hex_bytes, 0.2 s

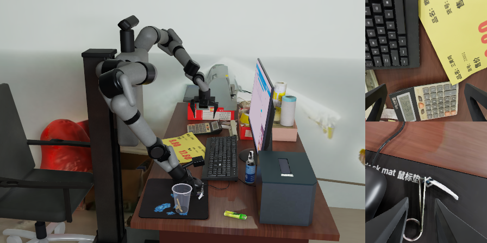R 42 801 1418, 59 80 10, 14 2 -99, 30. L 106 679 1939, 1 100 0, -100 0 10, 89. Camera 823, 0 34 94, 100 0 0

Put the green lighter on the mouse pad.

9628987A87206F69A0920800800800800800800021
